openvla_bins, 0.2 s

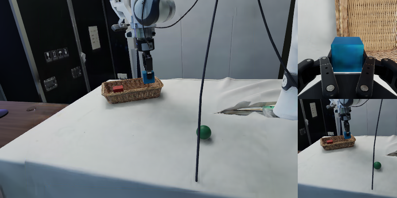R -1 -109 886, 9 92 39, -15 -37 92, 50. Camera 350, -9 -92 -38

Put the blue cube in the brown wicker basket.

121 123 148 128 127 128 32
